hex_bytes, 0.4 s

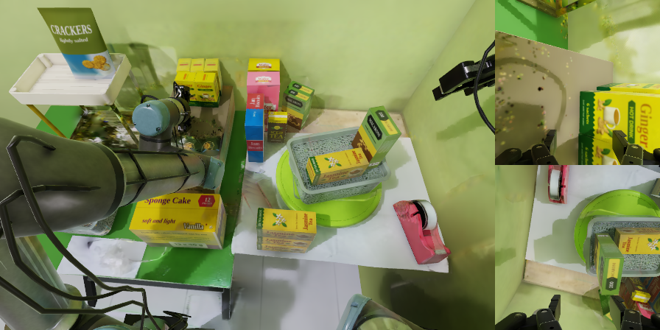R 370 347 370, -9 92 39, -98 -2 -19, 57. L -219 620 627, 6 64 76, 5 -77 64, 66. Camera 771, -4 85 53, 100 4 0

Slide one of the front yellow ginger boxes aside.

8008008008008008005A07FD7FC8FE809801805EB0
